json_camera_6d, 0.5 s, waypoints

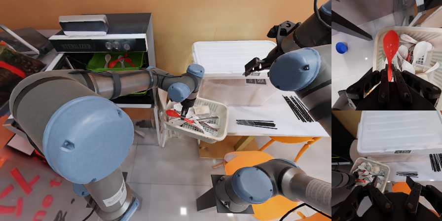R 386 -151 562, 3 20 98, 100 3 -4, 88. L 102 39 785, -9 68 73, 29 -68 67, 14. Camera 760, -2 -64 -77
{"right": {"position": [0.386, -0.151, 0.562], "rotation": [0.039, -0.979, 0.200, 0.999, 0.032, -0.038], "gripper": 0.088}, "left": {"position": [0.102, 0.039, 0.785], "rotation": [-0.951, -0.275, 0.139, 0.294, -0.677, 0.674], "gripper": 0.014}}

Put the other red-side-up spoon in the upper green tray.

{"right": {"position": [0.386, -0.151, 0.562], "rotation": [0.039, -0.979, 0.200, 0.999, 0.032, -0.038], "gripper": 0.088}, "left": {"position": [0.094, 0.027, 0.777], "rotation": [-0.954, -0.269, 0.135, 0.289, -0.697, 0.657], "gripper": 0.000}}
